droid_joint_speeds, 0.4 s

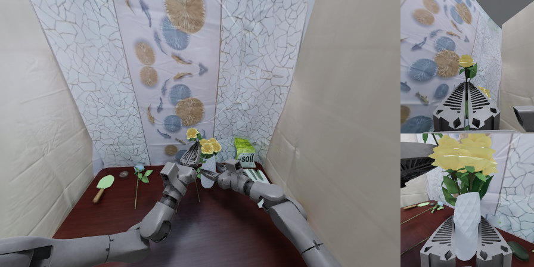R joints -78 -14 -10 -107 6 -18 28, 451 -8 119, 74 63 -25, 65 -76 0, 74. L joints 46 46 81 -93 -36 -58 33, 421 41 275, 85 -39 36, -48 -85 21, 3. Base. Camera -118 26 648, 87 1 -50, 0 -100 -1

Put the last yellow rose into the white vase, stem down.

[0.00, 0.00, 0.00, 0.00, 0.00, 0.00, 0.00, 0.42, -0.14, 0.13, 0.08, -0.21, -0.07, 0.46, -0.02, 1.00, 0.000, 0.000, 0.000]
